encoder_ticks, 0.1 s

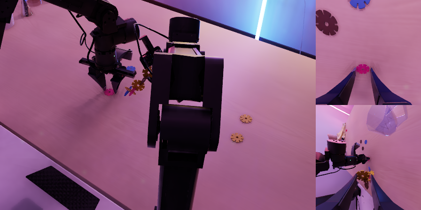R joints 33 87 61 -13 -22 53, 320 -13 159, 35 72 -60, -2 -64 -77, 31. L joints -22 115 81 -55 -1 -34, 339 157 12, 0 0 -100, 20 -98 0, 31. Camera -268 -476 707, 60 45 -66, 60 -80 0
2427,3033,2739,1894,1794,2652,31,1803,3354,2973,1423,2041,1660,31

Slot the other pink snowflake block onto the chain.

2427,3033,2739,1895,1794,2652,0,1802,3348,2988,1398,2039,1659,0
